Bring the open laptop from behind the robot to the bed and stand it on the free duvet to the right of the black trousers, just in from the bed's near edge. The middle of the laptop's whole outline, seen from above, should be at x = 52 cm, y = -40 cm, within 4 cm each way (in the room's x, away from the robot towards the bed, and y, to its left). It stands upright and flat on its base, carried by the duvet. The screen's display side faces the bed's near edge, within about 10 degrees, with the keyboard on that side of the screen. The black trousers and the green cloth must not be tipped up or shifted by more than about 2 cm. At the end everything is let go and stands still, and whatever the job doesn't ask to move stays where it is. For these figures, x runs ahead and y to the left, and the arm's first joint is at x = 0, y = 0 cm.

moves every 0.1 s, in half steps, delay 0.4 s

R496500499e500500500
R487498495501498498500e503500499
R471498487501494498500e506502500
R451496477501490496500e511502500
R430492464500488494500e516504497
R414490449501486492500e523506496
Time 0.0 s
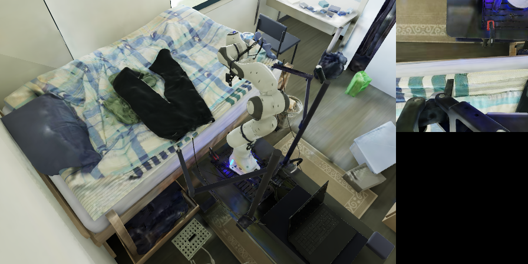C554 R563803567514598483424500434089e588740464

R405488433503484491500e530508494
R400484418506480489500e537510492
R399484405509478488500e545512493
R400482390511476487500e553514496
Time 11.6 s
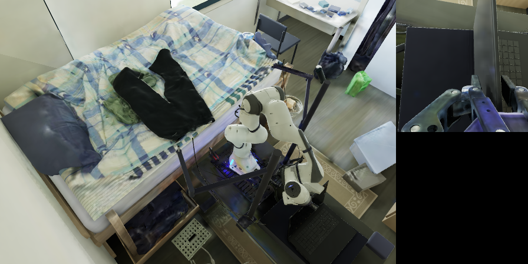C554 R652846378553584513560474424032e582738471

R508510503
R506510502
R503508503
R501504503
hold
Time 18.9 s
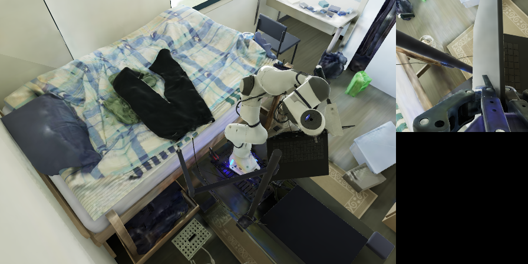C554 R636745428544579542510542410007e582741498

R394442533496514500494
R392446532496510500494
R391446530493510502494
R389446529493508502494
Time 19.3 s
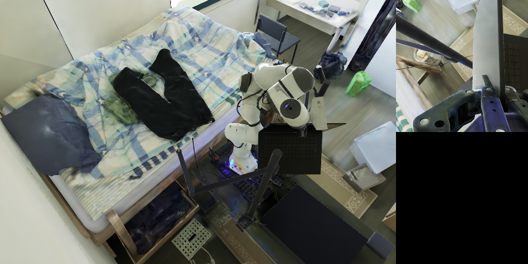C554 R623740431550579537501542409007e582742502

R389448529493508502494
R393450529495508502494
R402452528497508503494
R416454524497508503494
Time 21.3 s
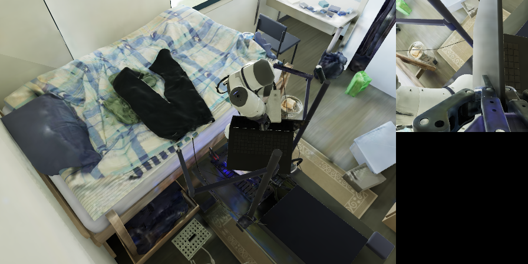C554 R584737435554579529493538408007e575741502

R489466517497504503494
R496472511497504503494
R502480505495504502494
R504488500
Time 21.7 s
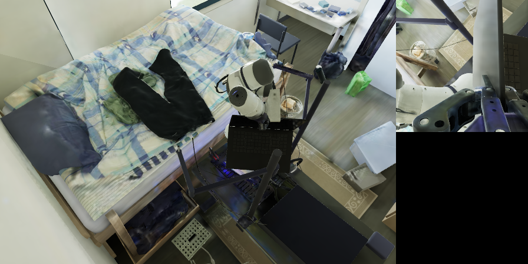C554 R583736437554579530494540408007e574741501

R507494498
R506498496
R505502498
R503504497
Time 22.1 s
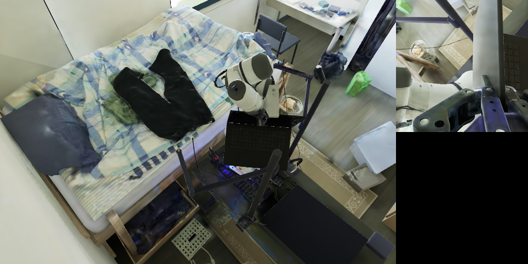C554 R581732439552580529491539408007e574741500

R503504499
R503504499
hold
hold
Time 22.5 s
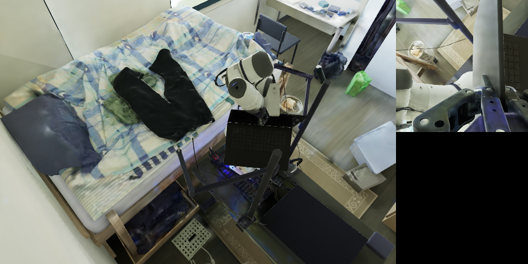C554 R582732439553580528491538408007e574741500

R493504502
R484504503500502500494
R469506503502504501494
R455508507502506501494
R436510511502508501494
R422512516504508501494
R407514521504508501494
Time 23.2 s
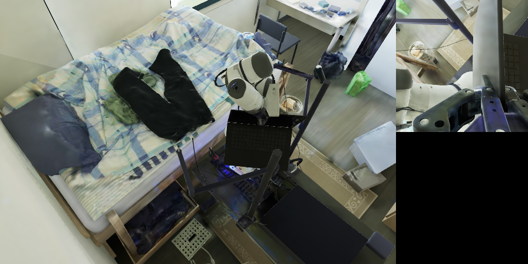C554 R581732438553580528491538408007e574741500

R399514524506510500494
R395512525506512500494
R413508521506508502494
R414508519506510502494
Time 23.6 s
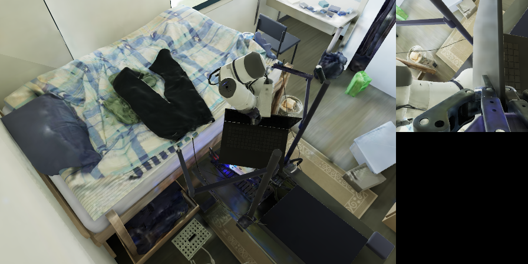C554 R574733439555579525485539409007e573741500

R413506521505510504494
R406508523505514504494
R400510527505518504494
R400510529504520501494
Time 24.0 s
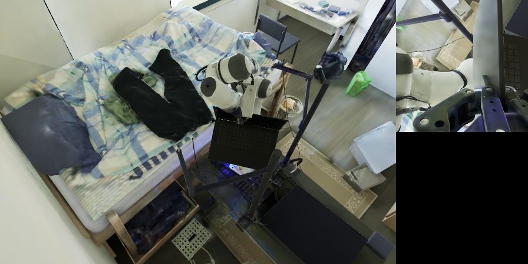C554 R561735441559578522478541412007e570740499

R400512529503522503494
R402512530501522503494
R402514528502522505494
R403516526502522505494
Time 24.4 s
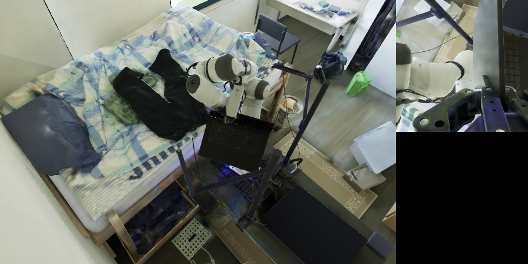C554 R548737443561578516468542415007e568740497

R401518525502524505494
R403522526502524505494
R404524528502524505494
R406524534502522507494
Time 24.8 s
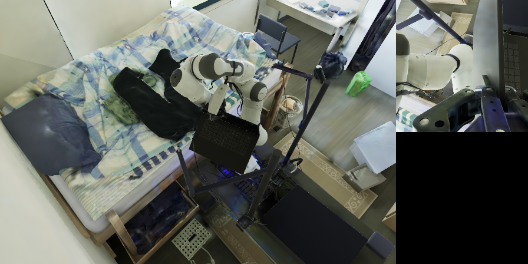C554 R534739447563577506456543421007e565740495

R410524537502522507494
R412524542501520509494
R413524545501518509494
R415522550498516510494
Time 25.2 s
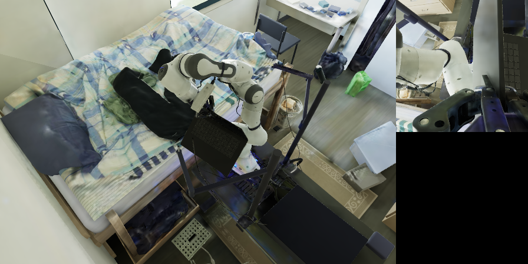C554 R520743450564577495443542429007e562739492

R418522555498514512494
R424522561497510514494
R431520566496508516494
R439518573496502516494
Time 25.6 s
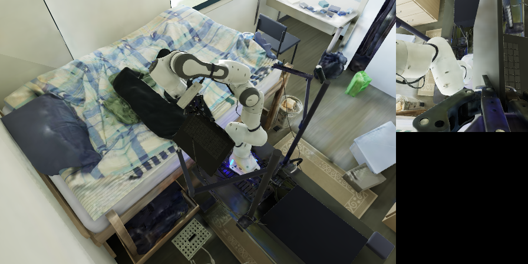C554 R505748456560578484432540439007e559739489

R447518580496498516494
R457516588496492516494
R465516594496488516494
R478516601496484516494
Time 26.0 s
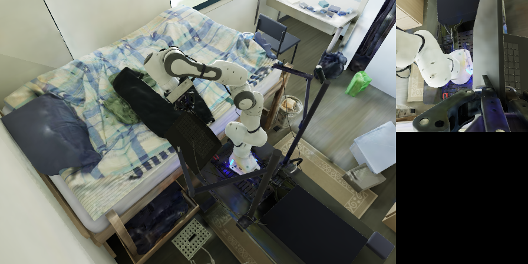C554 R494752463555580476425535444007e556739486

R487514604497480514494
R499512606498478512494
R506510609498474512494
R515506608500472511494
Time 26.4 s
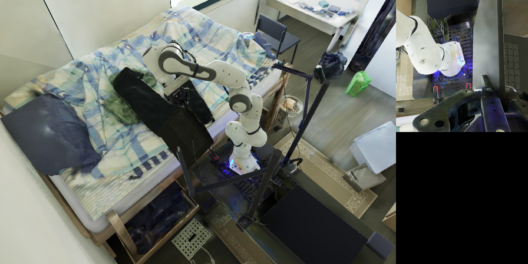C554 R487756474550582472422528444007e554740483

R519506609498470510494
R525504610499470508494
R529504611500470506494
R534502611500468504494
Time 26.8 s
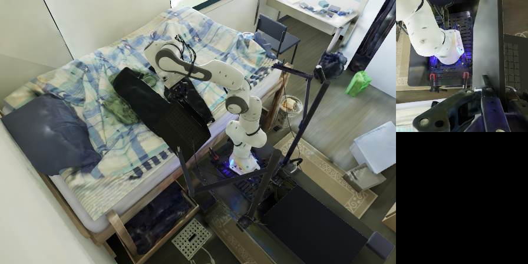C554 R485759488547584472424522439007e552740482

R536500611501468503494
R540498611504468501494
R543494610505468498494
R547488609508468496494e487504495
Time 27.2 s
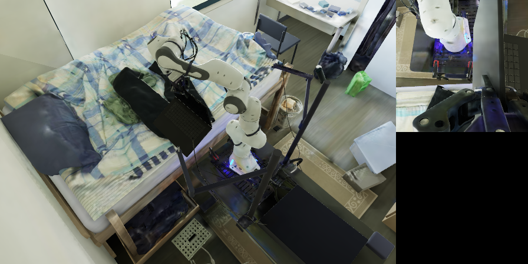C554 R487761502546585475429519432007e551740482

R549482610508470495494
R551474609510472491494
R553468609510472489494
R556460608512474490494e475508499
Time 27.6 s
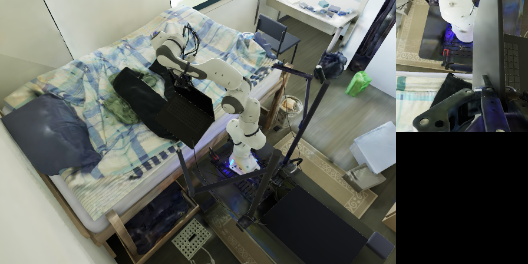C554 R490762516547586480436518425007e550740482

R557454606513476488494e475508504
R557450604513478488494
R560446603512478490494
R562444604513478488494
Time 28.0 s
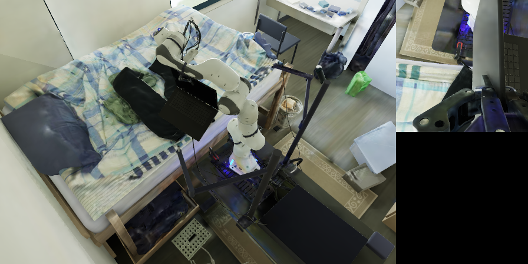C554 R495763530549586486442520421007e547741481

R562442604513478488494
R564442605513478488494
R564442605514478486494
R565440607514478486494
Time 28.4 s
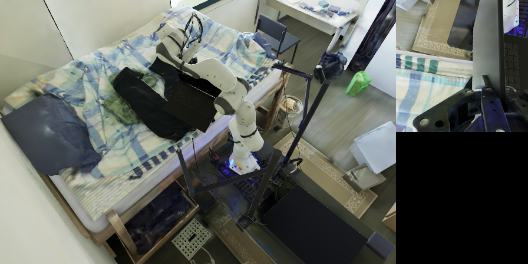C554 R501761543552585491446525419007e544742482

R565440607512478485494
R567438608512478485494
R567438606512476485494
R567436606513474483494
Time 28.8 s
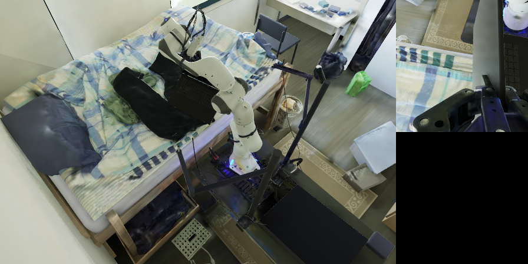C554 R506758556553585496450527418007e542743484

R569436607513474483494
R572434606511472483494
R574434606511472483494
R574434606510470485494
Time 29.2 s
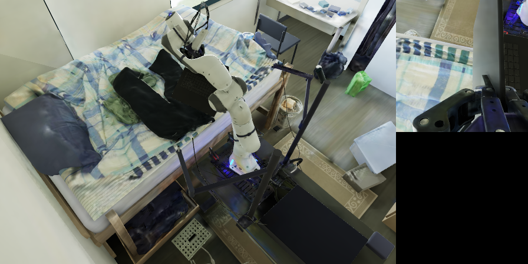C554 R512756569553585501454529416007e539745488

R574434606510468485494
R574434606510466485494
R572434606508466484494
R572434604508464484494
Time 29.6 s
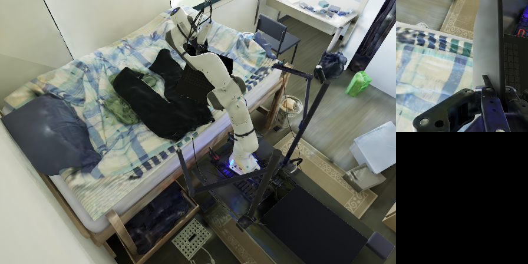C554 R519755584552585506461531413007e538746492

R572434604508464484494
R572434604508462484494
R572434604508460484494
R574434604508456484494
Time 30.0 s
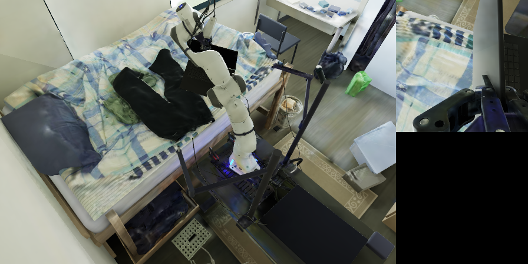C554 R525754596551585512469531410007e539747496

R575434602508454484494
R575434598508454484494
R572438588508456484494
R564440575508460484494
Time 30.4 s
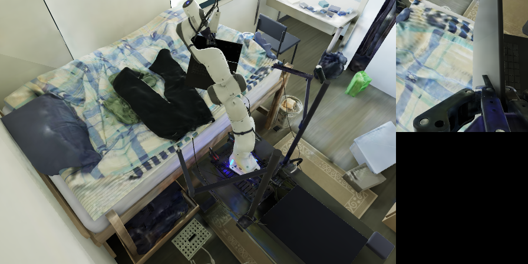C554 R532753609549585518480531407007e540748501

R557442564508462484494
R550446555506464485494
R545448546506466485494
R542448541507468486494
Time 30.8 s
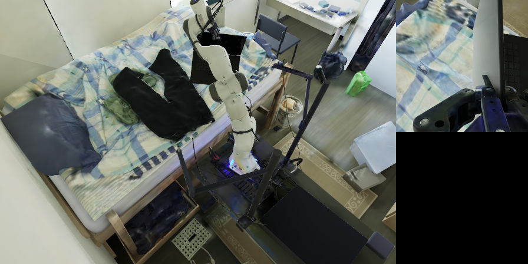C554 R539752621545585526494532405007e542748504

R538446535507472486494
R539446534509474486494
R538446531509474488494
R539446532509474486494
